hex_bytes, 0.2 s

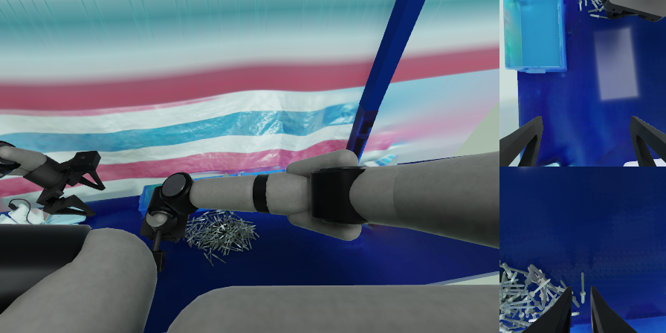R -197 589 322, 1 99 14, -100 0 6, 15. L -365 468 352, 46 88 5, 12 0 -99, 73. Base. Camera 618, 0 71 70, 100 0 0

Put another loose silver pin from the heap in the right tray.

81380F8327FD8057FDD1C8008008008008008002E0800800800
